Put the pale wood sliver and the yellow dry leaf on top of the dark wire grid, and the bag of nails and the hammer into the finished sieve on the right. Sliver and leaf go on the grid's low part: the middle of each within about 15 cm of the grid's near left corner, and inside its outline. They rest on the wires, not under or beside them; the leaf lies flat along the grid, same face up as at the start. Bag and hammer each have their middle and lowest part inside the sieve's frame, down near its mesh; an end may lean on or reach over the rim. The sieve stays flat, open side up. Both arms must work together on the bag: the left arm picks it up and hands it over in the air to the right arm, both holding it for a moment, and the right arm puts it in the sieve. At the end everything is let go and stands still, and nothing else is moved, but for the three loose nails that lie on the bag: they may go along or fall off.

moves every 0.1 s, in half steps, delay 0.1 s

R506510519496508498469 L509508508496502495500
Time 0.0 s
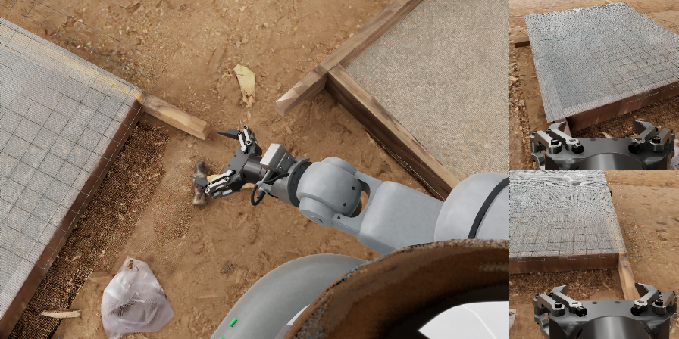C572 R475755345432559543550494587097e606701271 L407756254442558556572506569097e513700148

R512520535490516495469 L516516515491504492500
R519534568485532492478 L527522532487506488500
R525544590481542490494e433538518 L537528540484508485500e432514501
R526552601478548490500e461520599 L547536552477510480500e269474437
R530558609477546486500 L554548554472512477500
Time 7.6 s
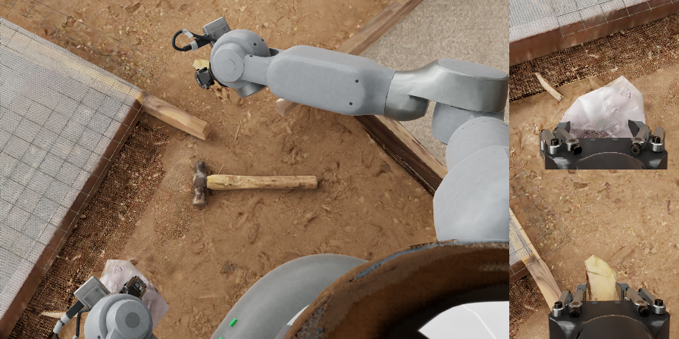C572 R473776396477589539584498554041e574689336 L431789281473594522570503572081e429686183

R398498409501472502500 L473440487503480500500
R396500407500472500500 L463446482503480500500e499492469
R391498407498474501500 L465450480503482500500e499492469
R392498408500474503500e429496506 L464458473503482500500
R395500408501474502500e427490510 L464462473503482500500
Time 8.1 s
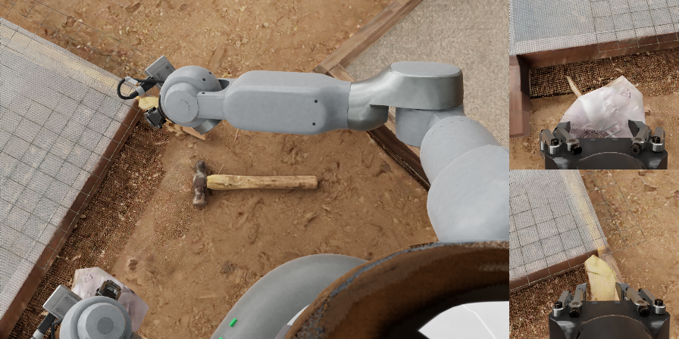C572 R446774374467589533569499572041e560691337 L422777275470594518556502583081e428683176

R400502412502474499500 L466466476501484502500
R399502407500474500500 L469470482501488502500
R398500409500474500500 L475474487502490499500
R396498410501474502500e410482493 L475476487503490500500
R395498408501474502500e405474494 L482480494501494502500
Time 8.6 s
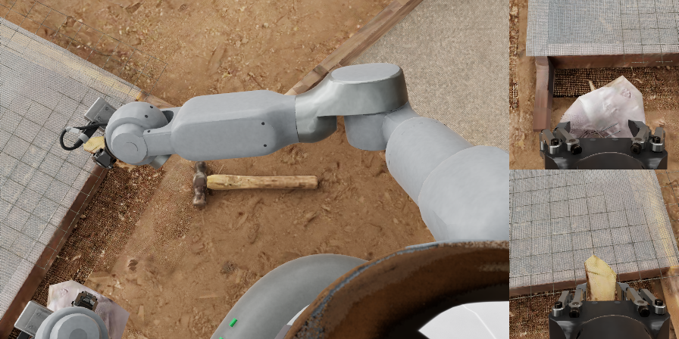C572 R420774352460588525551498586041e541690336 L415771268468594514545502589081e426680171

R400500412502472499500 L489486496500496500500
R402508410502474499500 L493490501
R399510413501476502500 L493490504
R423542429500484500500e408478458 L495492504
R446568449502494499500e417482450 L497492505
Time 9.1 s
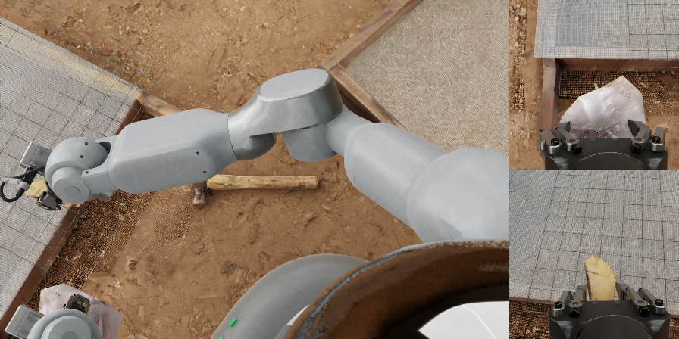C572 R395775331454587516531499595041e518685330 L414770267468594513543502590081e426679170

R475566477 L497492505e487486503
R490550488 L497492505e487484503
R493532495 L498496501
R499528498
R500518497e486492496
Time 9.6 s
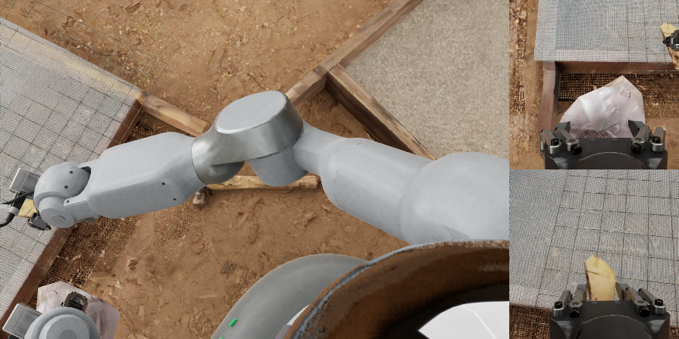C572 R389787326454587516529498596041e507683322 L413768268467594513543502590081e425678170

R500508497e491490502
hold
R497498500
hold
hold
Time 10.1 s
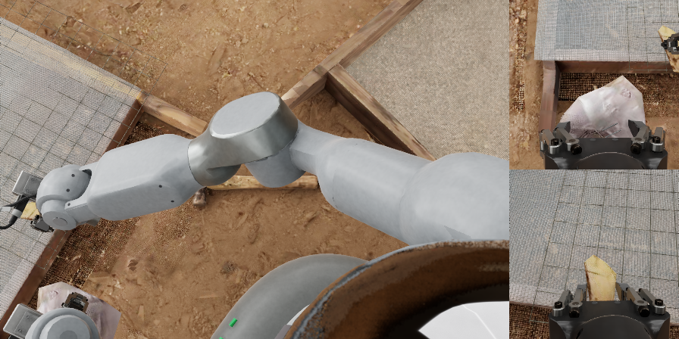C572 R389789326455588516530497596041e505682321 L413769268467594513543502590081e425677170

R499498498500500500522
R499498498500500500522
R504478499498500501516
R513458500498500501505
R541440504487504509500e569482583
